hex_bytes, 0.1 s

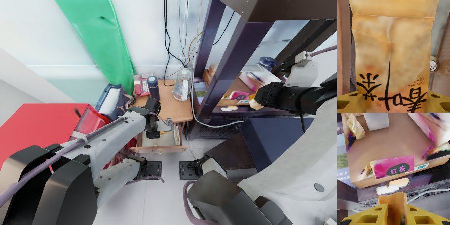R 326 250 222, 16 68 72, 97 2 -24, 12. L -77 524 198, 10 98 15, 15 14 -98, 44. Camera 914, 0 85 52, 100 1 0

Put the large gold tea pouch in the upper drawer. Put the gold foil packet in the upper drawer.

76578A7D37D57DA81CE988087F78B77F6801803912
